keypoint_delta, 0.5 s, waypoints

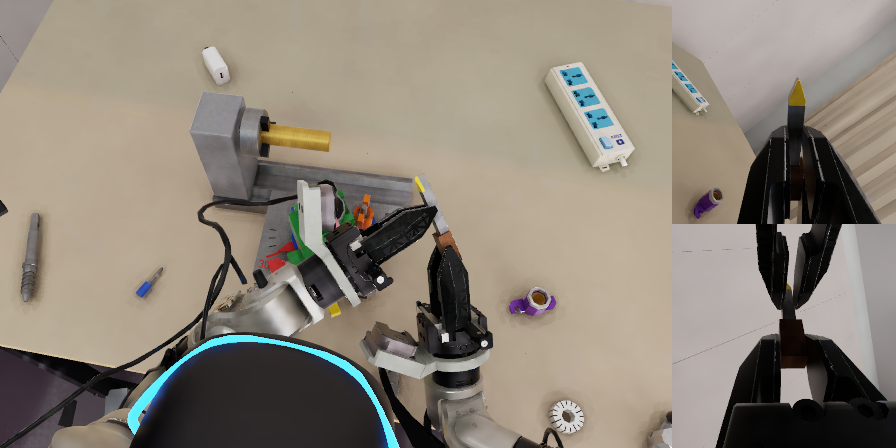R 106 490 221, -12 -65 75, 17 -76 -63, 18. L 83 460 250, 84 -19 51, 17 -79 -58, 10. Camera 710, 0 89 46, 100 0 0

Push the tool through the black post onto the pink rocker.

R500500500503487489497513511 L500500500502491494498509507
